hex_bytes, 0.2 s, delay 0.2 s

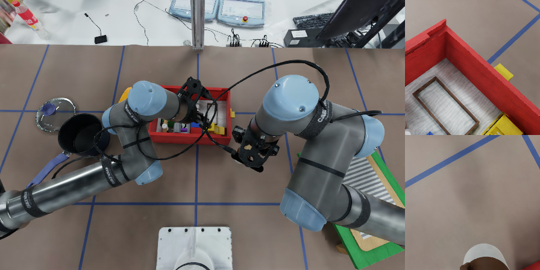R 153 579 177, 0 100 1, -87 -1 49, 30. L 10 637 312, 44 86 26, 68 -13 -73, 27. Camera 788, 1 93 36, 100 -1 0

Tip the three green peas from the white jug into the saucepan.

800800800800800800FF28057F98088027FA7F7AF1
